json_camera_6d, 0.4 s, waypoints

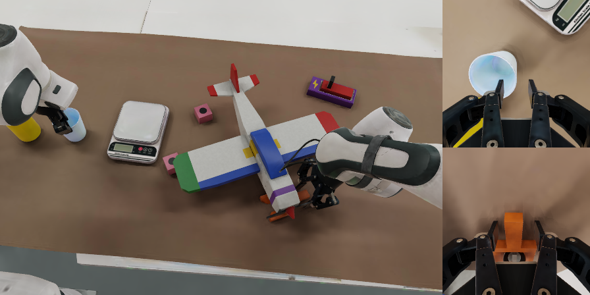R 225 135 897, -38 57 73, 35 82 -46, 50. L -427 -63 886, -8 40 91, 46 83 -32, 36. Camera 856, 2 -49 -87
{"right": {"position": [0.225, 0.135, 0.897], "rotation": [0.856, -0.087, 0.509, 0.354, 0.817, -0.455], "gripper": 0.050}, "left": {"position": [-0.427, -0.063, 0.886], "rotation": [0.883, -0.397, 0.250, 0.463, 0.826, -0.323], "gripper": 0.036}}

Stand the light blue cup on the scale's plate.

{"right": {"position": [0.225, 0.133, 0.894], "rotation": [0.855, -0.081, 0.512, 0.350, 0.819, -0.455], "gripper": 0.050}, "left": {"position": [-0.427, -0.063, 0.886], "rotation": [0.884, -0.396, 0.249, 0.461, 0.826, -0.323], "gripper": 0.036}}
